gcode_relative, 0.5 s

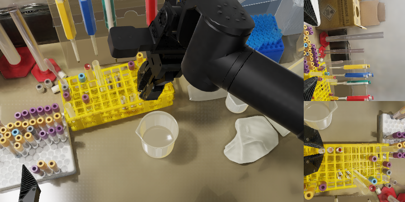R 534 -36 82, -3 34 -94, 100 9 0, 11. L 385 234 219, 97 -12 -23, -14 -99 -4, 95. Camera 165 6 833, 41 -7 -91, -16 -99 0

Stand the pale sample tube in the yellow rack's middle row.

T1 G91 G1 X2.5 Y0.6 Z24.3 A-0.3 B0.2 C-0.1 S4.1
